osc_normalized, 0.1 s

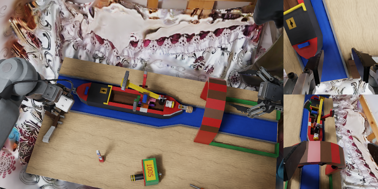R 499 -189 448, 42 70 -58, 90 -24 37, 90. L 518 315 245, 14 -22 -97, -89 40 -22, 44. Camera 106 59 1290, 40 1 -92, 3 -100 0

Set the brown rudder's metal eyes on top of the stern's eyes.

[0.000, 0.000, 0.000, 0.000, 0.000, 0.000, -0.80, -0.017, 0.059, -0.041, 0.051, 0.045, 0.052, 0.13]
